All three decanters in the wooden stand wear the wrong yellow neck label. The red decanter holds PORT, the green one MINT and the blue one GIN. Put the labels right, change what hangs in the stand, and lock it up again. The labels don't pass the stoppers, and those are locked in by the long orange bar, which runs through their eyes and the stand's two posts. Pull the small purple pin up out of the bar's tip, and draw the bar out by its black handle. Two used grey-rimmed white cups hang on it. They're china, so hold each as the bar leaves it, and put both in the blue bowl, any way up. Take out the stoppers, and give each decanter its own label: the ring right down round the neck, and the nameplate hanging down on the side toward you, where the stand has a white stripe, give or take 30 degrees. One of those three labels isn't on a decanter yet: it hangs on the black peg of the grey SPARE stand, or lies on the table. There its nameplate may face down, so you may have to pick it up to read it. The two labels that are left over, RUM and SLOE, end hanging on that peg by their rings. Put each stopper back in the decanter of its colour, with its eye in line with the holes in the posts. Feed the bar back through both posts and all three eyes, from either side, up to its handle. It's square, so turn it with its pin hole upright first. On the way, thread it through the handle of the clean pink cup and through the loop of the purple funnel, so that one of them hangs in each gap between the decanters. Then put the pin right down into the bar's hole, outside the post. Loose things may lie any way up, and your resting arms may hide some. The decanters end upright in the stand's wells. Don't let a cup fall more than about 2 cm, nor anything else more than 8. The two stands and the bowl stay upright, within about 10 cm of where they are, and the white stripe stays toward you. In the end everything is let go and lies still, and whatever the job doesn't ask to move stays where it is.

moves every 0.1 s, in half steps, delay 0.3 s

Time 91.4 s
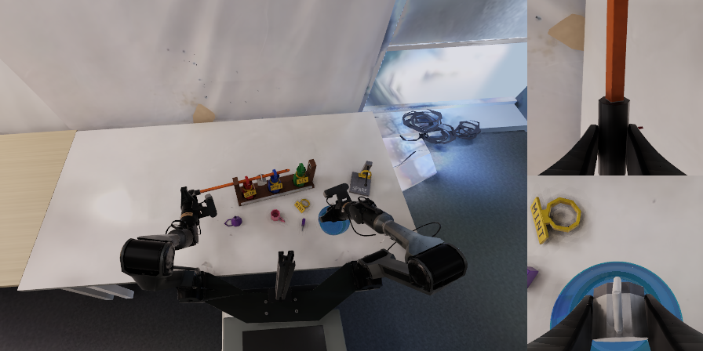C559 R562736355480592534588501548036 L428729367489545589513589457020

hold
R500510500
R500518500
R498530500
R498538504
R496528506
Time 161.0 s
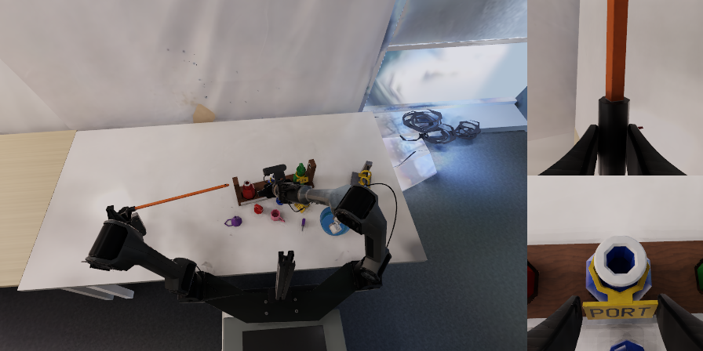C559 R510741383482585550593499536053 L369731351490545589514589457020

R500500500500498500491
R502500498500498500495
R502500498500500500495
R502492498500500500495
R502484498500500500506
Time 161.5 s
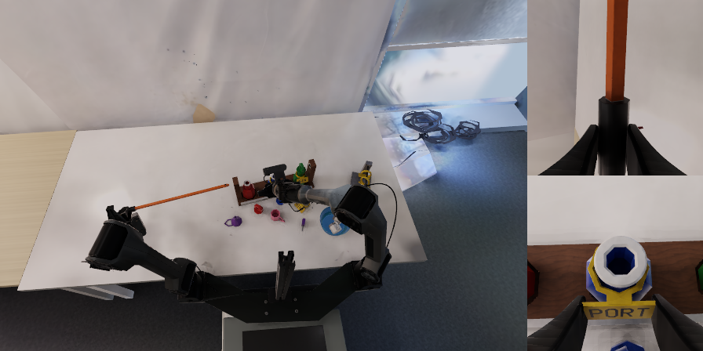C559 R510741383482585550593499536047 L369731351490545589514589457020

R502470498
R502458500
R502456502
R502456502
R502454502
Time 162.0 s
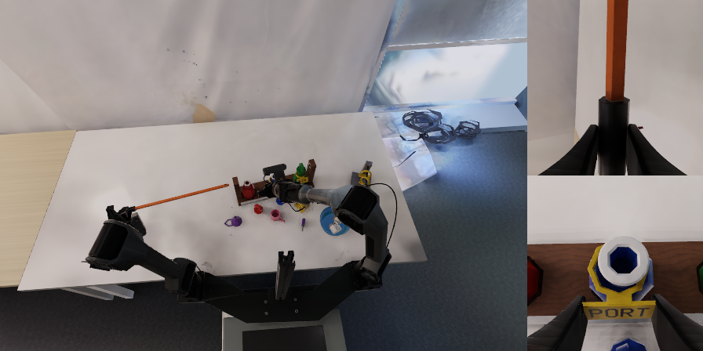C559 R510739383481585549593499537047 L369731351490545589514589457020

R502450502
R500460502
R500472502
R500484502
R500488502
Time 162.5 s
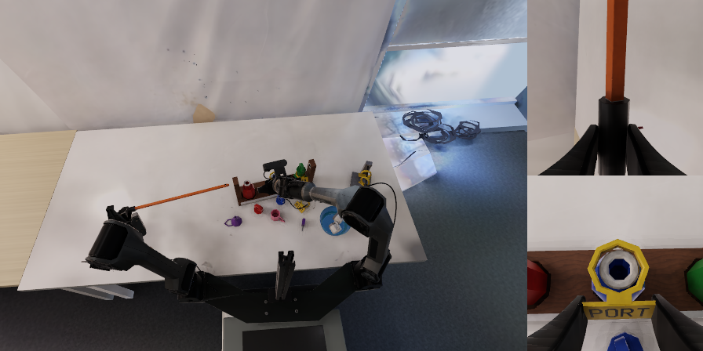C559 R510732383482585549593499537047 L369731351490545589514589457020

R500486502
R500488502
R500490502
R500492502
hold
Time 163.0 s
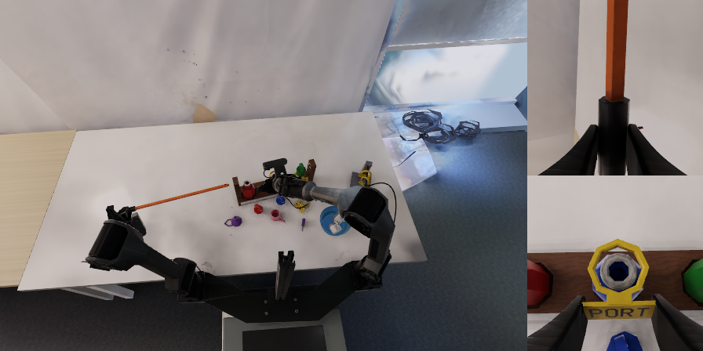C559 R510731383482585549593499537047 L369731351490545589514589457020

hold
hold
hold
hold
R488494493496498498500
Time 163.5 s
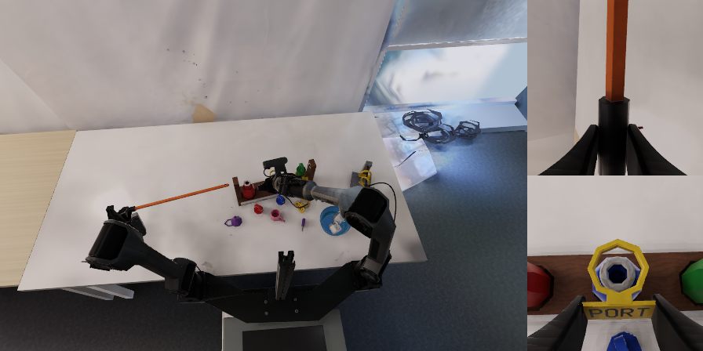C559 R510730383482585549593499536047 L369731351490545589514589457020

R477486488494498498500
R450484478488494495500
R430488471481490492500
R434498471481488492500
R434506473479488492500
R436510475479488490500
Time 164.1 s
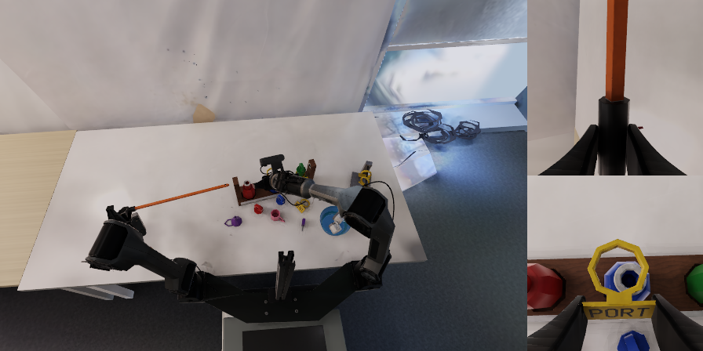C559 R506726383482586547593500536047 L369731351490545589514589457020

R438510477481488490500
R448510478483488493500
R467512483488492493500
R473512486488492493500
R475514488488492493500
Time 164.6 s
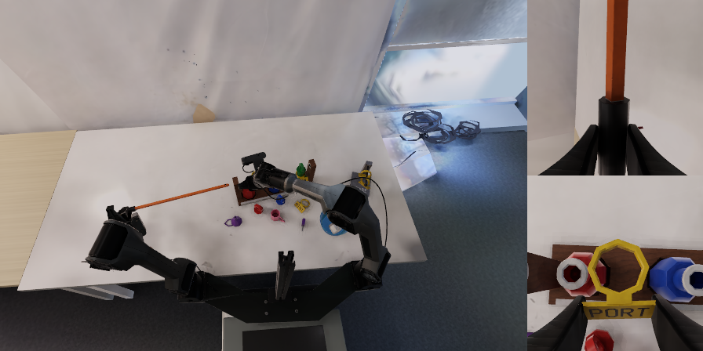C559 R492725380482592534590502543047 L369731351490545589514589457020

R473512488488492495500
R475512486488494495500
R483512489490496495500
R489518489494496496500
R495524492
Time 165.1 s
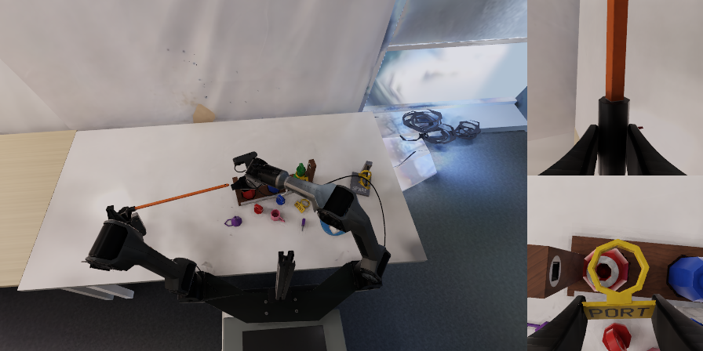C559 R486725379483595526588503547047 L369731351490545589514589457020

R494528494
R494528494
R494526494
R496522494
R496518494
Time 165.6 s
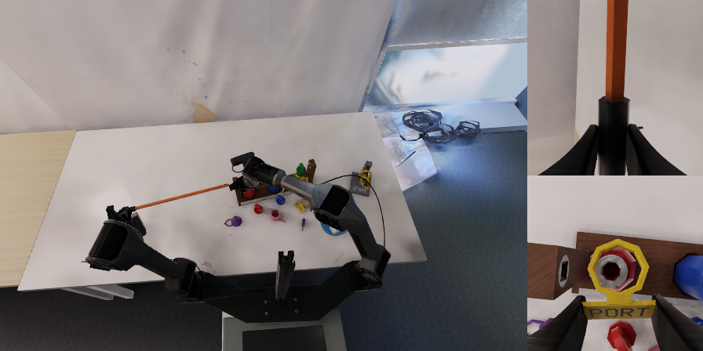C559 R485726378484596523588503548047 L369731351490545589514589457020

R496516494
R496516494
R494516494
R496514494
R498510498
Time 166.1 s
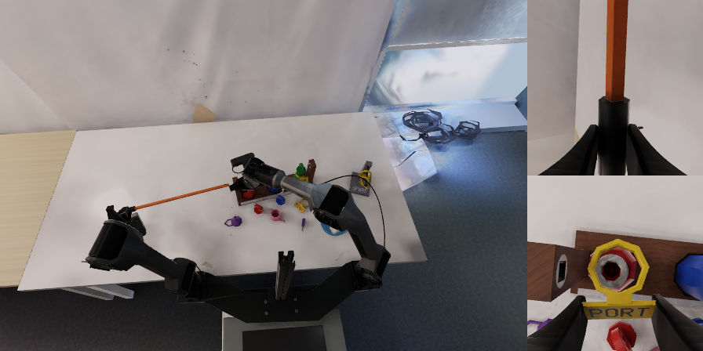C559 R485727378484596523588503548047 L369731351490545589514589457020

R500504500
hold
hold
hold
R500504502
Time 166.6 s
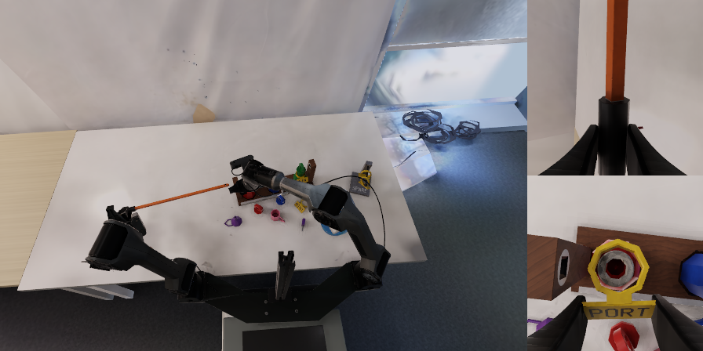C559 R484729377485596522587503549047 L369731351490545589514589457020

R498508502
R498510502498500500500
R498512502
R500510498
R498506496
R500506494
R501508492
R503506492
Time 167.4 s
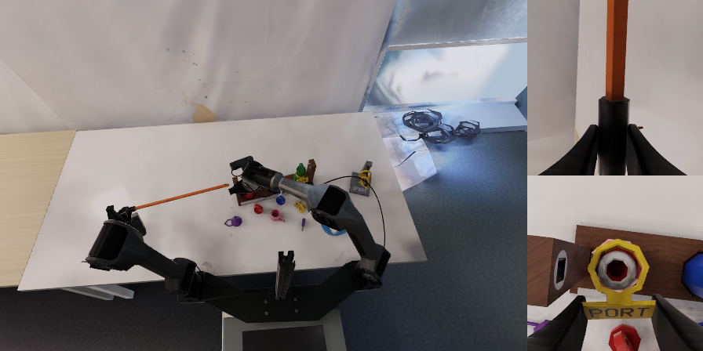C559 R484731377485596522587502549047 L369731351490545589514589457020

R503502492
R500500496504500504500
R500502498508500505500
R498504500515500507500
R498508502519502510500
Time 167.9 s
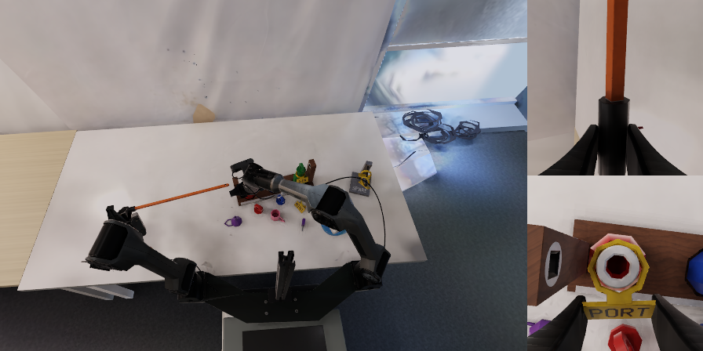C559 R484734376485596522587503549047 L369731351490545589514589457020

R498504502515502507500
R498502504515500507500
R500504504517500507500
R500500504515500507500
R498502504515502509500
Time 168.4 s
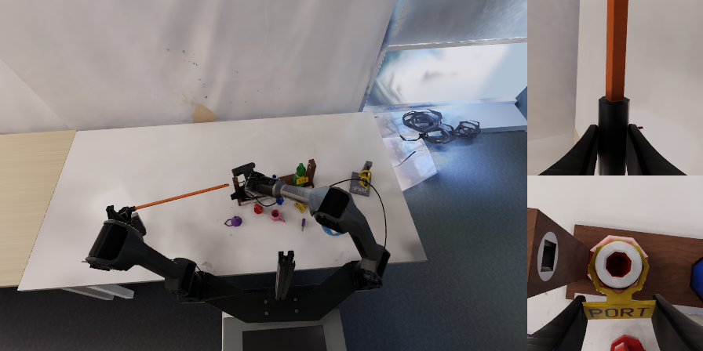C559 R484737376481593530587502549047 L369731351490545589514589457020

R498502504515502509500
R498500504514502507500
R498500504514500507500
R500500504514500507500
R500498504510500507500
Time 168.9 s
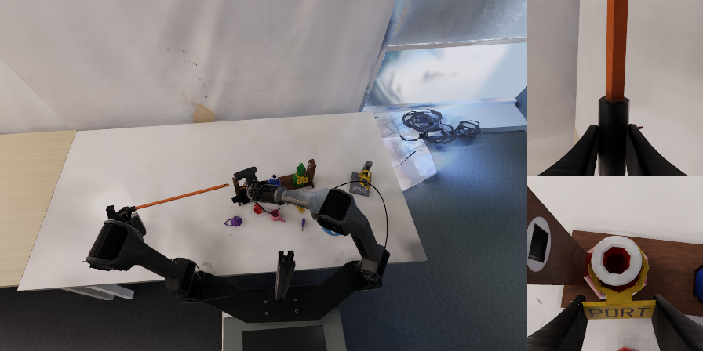C559 R484739376478589539587500549047 L369731351490545589514589457020

R500500504510500505500
R500502504510500505500
R500500502506500502500
hold
hold
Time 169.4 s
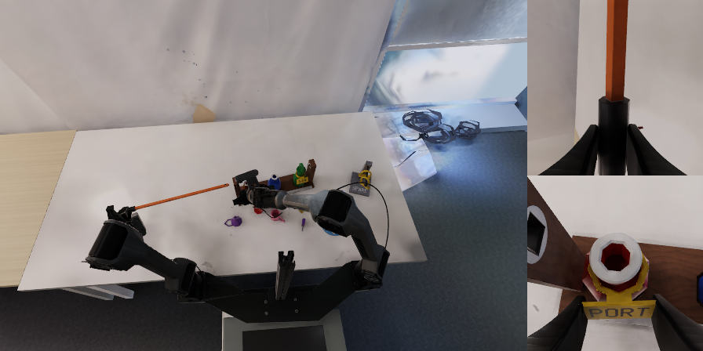C559 R484741377474585546587500549047 L369731351490545589514589457020

hold
hold
R502498500502500500514
R502498500502500500510
R502498500500500500505
R498496500
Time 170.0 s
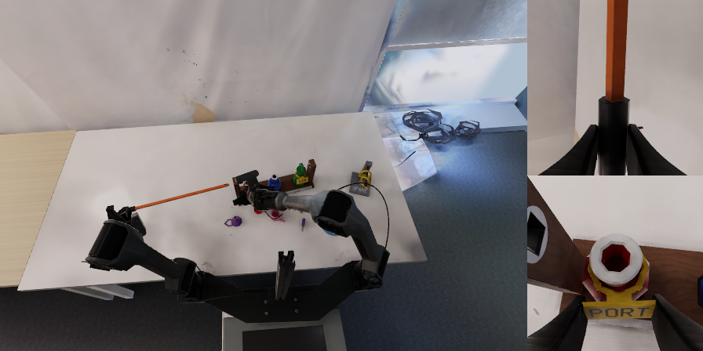C559 R484741377474584547587500549049 L369731351490545589514589457020

R498496500
R498496500
R502488494
R505480488
R507474485
R511476481
R516478477498496496500
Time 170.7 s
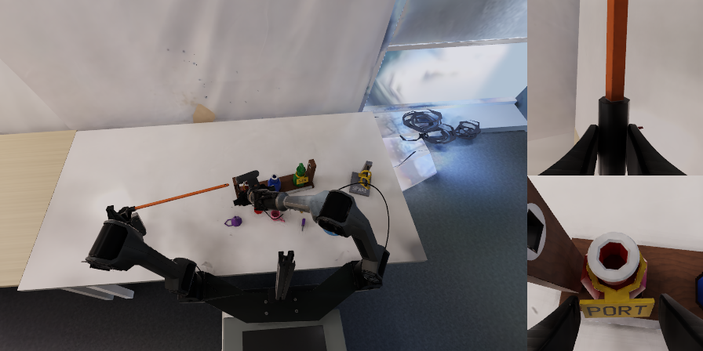C559 R485740377473584548587500549058 L369731351490545589514589457020

R520480475498492494500
R524488472496482494500
R527498468495472492500
R531512464493462491495
R529518464492458493495
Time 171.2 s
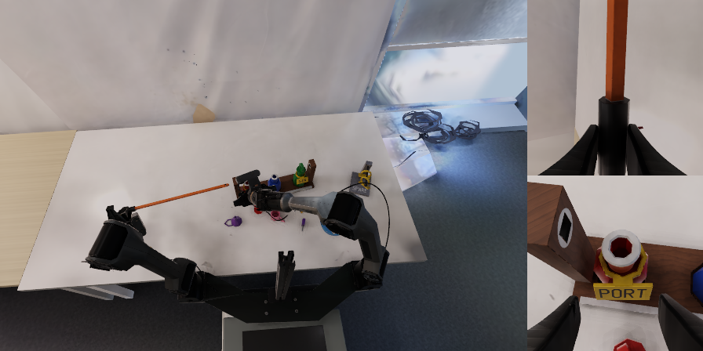C559 R485734373470584546585501552058 L369731351490545589514589457020

R522516478494470496491
R518514479496474496491
R515514481498478498491
R517514481498478498494
R517514485498480498500
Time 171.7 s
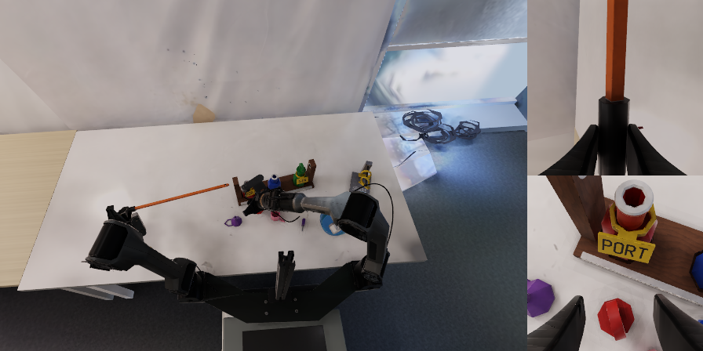C559 R490735366465587534571500570048 L369731351490545589514589457020

R515512489500484498500
R513510491500486498500
R511510491500486500500
R513510491500486500500
R511508493500490500500
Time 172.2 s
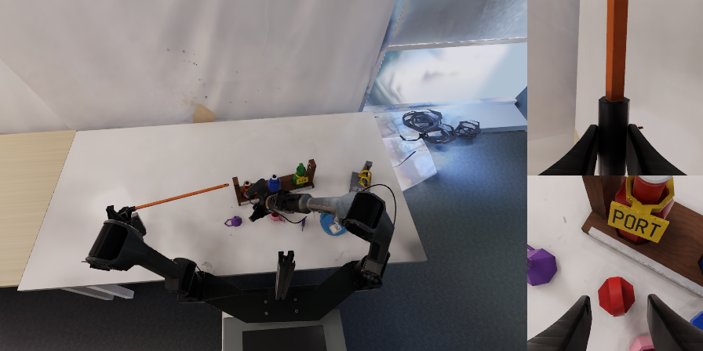C559 R493737362462588528560500580041 L369731351490545589514589457020

R506506498
R504502502
R502502502
R502502502
R502502502
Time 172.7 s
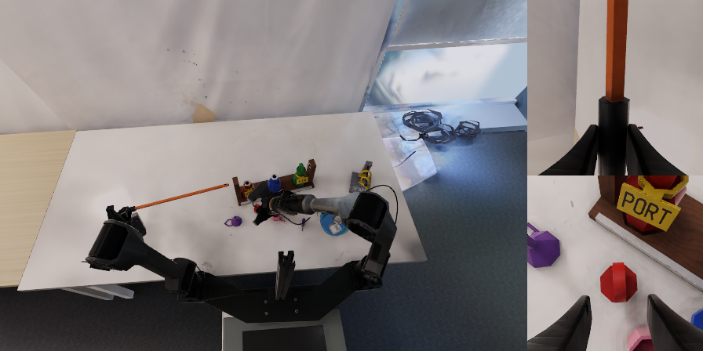C559 R495739360461589525554500584041 L369731351490545589514589457020

R502502502
hold
hold
hold
hold
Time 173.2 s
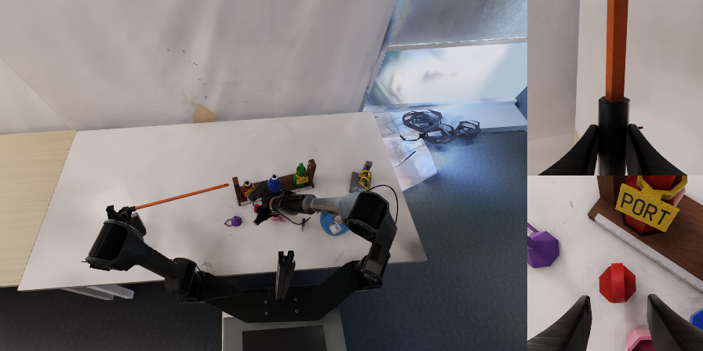C559 R495739361461588525554500584041 L369731351490545589514589457020

R491516507
R483530513500498500500
R479538516
R475536518
R475526518
R481514515
R487504509
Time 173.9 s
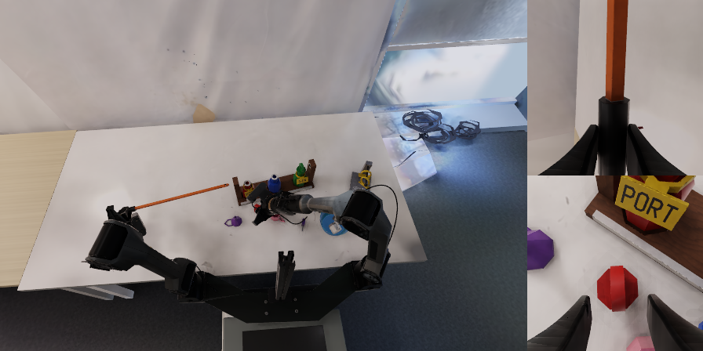C559 R493744362461589524554501584041 L369731351490545589514589457020

R491500507502498502495
R494498506502498500495
R494500506500498500491
R494500504500500500491
R496500502500500500491
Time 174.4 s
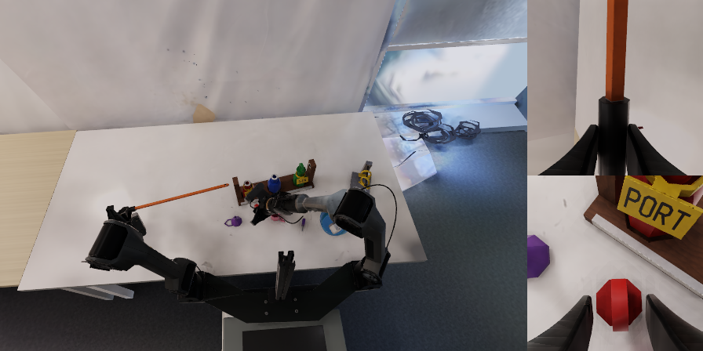C559 R492746363460589524553501585038 L369731351490545589514589457020

R498500502500500500491
R500502500500500500491
R500502500500500500491
R500500500500500500491
R500500500500500500492
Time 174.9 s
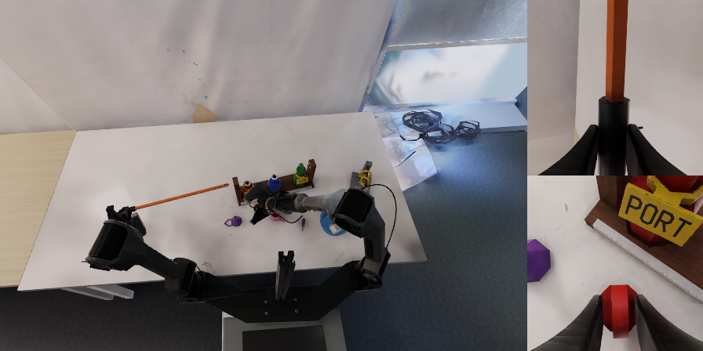C559 R491746364460588524553501585022 L369731351490545589514589457020

R500500500500500500494
R500500500500500500495
R500500500500500500495
R500500500500500500495
R500500500500500500506
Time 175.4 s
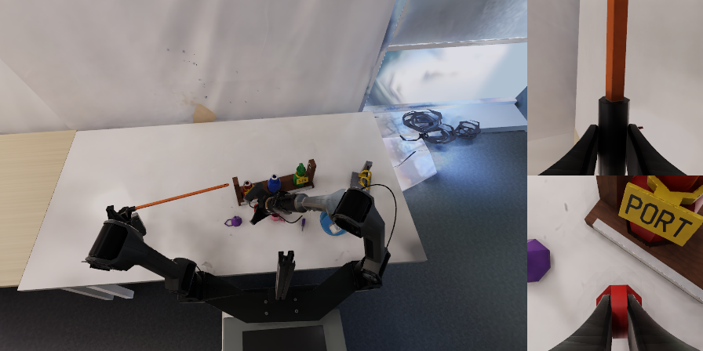C559 R491746364460588524553501585010 L369731351490545589514589457020

R500480500
R502460500
R502462500
R500472500
R500486500
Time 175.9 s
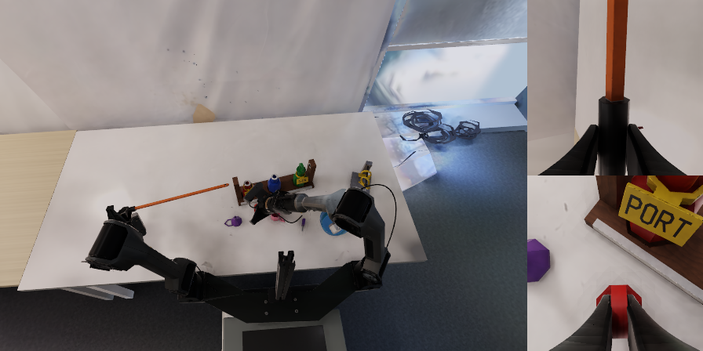C559 R491746364460589524553500585010 L369731351490545589514589457020

R502492500
R502492500
R500490500
R500492500
R500494500
hold
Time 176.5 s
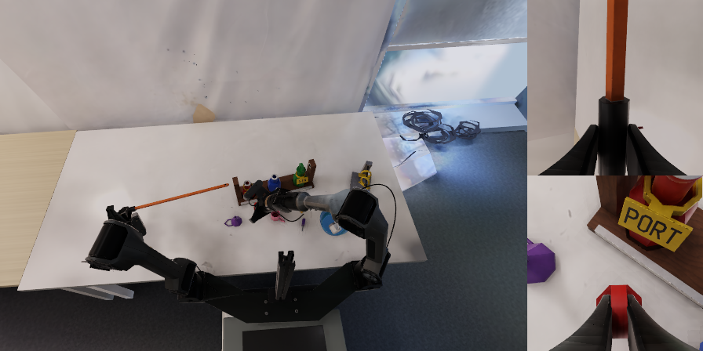C559 R491742364460589524553501585010 L369731351490545589514589457020

hold
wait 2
R493482510498510500500
R487464519496518500500
R480442529496530502500
R477430532496536500500
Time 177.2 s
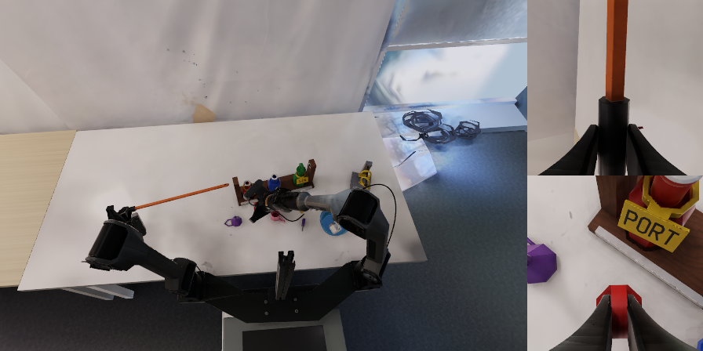C559 R491741364460588524553501585010 L369731351490545589514589457020

R479426535496542500500
R479428533496542498500
R481440537496544498500
R481450543496544496500
R485468543498540496500
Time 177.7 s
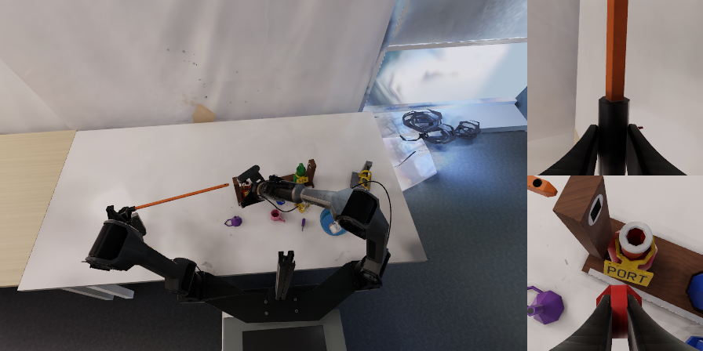C559 R486727371464588531571504571010 L369731351490545589514589457020

R489482539498534496500
R491494533500528496500
R494502524500518494500
R496506520502520494500
R499508518502520494500
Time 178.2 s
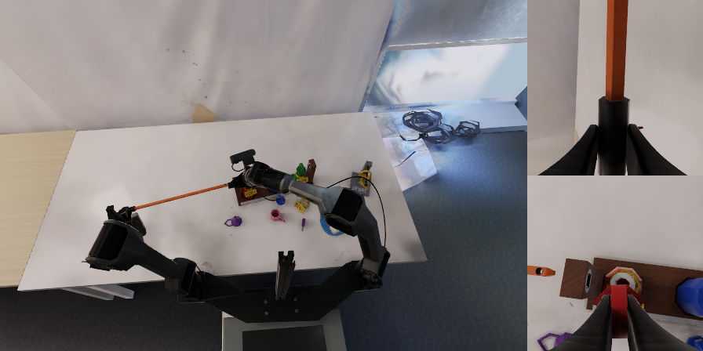C559 R482716379474588539587505549010 L369731351490545589514589457020

R499508514502518496500
R500514506500510496500
R500520502
R500526500
R500528500
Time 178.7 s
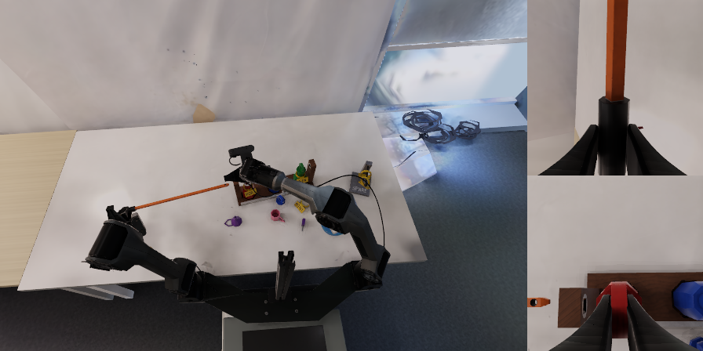C559 R481715383480588542593503537010 L369731351490545589514589457020

R498526500
R498522500
R498518500
R498516500
R498516500
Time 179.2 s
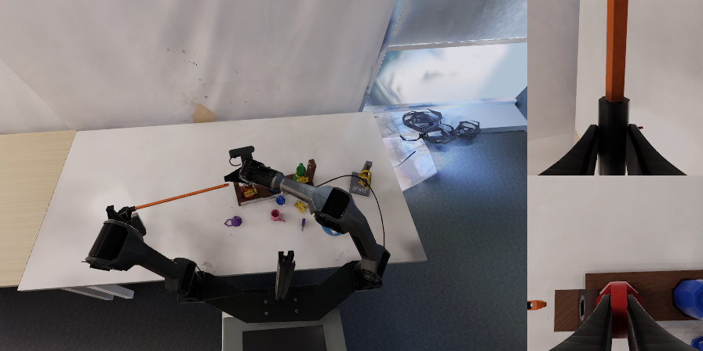C559 R482717383481589542593503536010 L369731351490545589514589457020

R498516500
R500514498
R500508498
hold
hold
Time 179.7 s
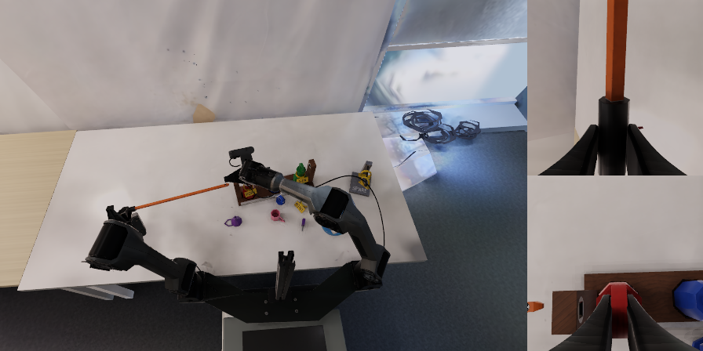C559 R482718383482589542593502536010 L369731351490545589514589457020

hold
R500504500
R498506500
R498510500
R500512498
R500512498
R500510500
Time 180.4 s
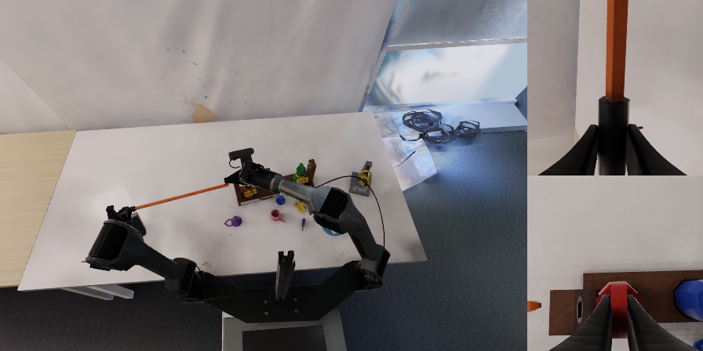C559 R481720383482589543593502536010 L369731351490545589514589457020

R500510500
R500512500
R500512500
R500512500
R500510500
